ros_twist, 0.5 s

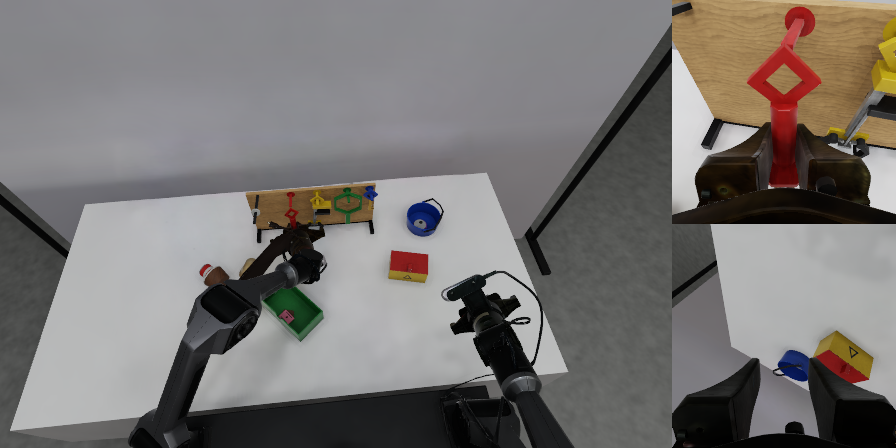R 223 -360 212, 60 -26 -76, -19 87 -45, 39. L 523 58 130, 85 18 -50, 20 -98 -2, 16. Camera -89 -33 1042, 56 -3 -83, -8 -100 -2

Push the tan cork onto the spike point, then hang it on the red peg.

right_twist: {linear: {x: 0.000, y: 0.002, z: 0.002}, angular: {x: 0.00, y: -0.02, z: 0.01}}
right_gripper: {position: 0.040}
left_twist: {linear: {x: 0.001, y: -0.003, z: -0.001}, angular: {x: 0.00, y: 0.00, z: -0.02}}
left_gripper: {position: 0.000}
